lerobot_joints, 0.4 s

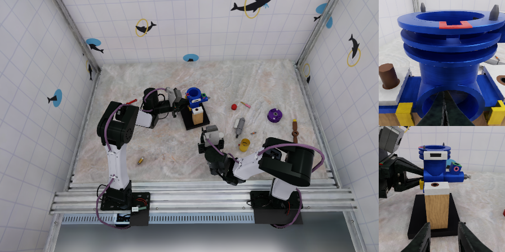R joints 69 97 26 59 56 9, 261 -32 138, 98 19 -11, 19 -98 1, 26. L joints -17 122 57 54 58 10, 421 38 115, 28 -95 -11, -96 -28 -1, 0. Camera -174 2 945, 49 4 -87, 0 -100 -4
{"right_j1.pos": 69.3, "right_j2.pos": 96.6, "right_j3.pos": 25.7, "right_j4.pos": 59.3, "right_j5.pos": 56.3, "right_j6.pos": 8.8, "right_grip.pos": 28, "left_j1.pos": -16.7, "left_j2.pos": 122.0, "left_j3.pos": 56.6, "left_j4.pos": 53.6, "left_j5.pos": 57.6, "left_j6.pos": 10.4, "left_grip.pos": 0}

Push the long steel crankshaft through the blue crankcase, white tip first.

{"right_j1.pos": 69.3, "right_j2.pos": 96.6, "right_j3.pos": 25.7, "right_j4.pos": 59.3, "right_j5.pos": 56.3, "right_j6.pos": 8.8, "right_grip.pos": 27, "left_j1.pos": -18.5, "left_j2.pos": 122.4, "left_j3.pos": 57.8, "left_j4.pos": 52.1, "left_j5.pos": 55.6, "left_j6.pos": 10.1, "left_grip.pos": 0}
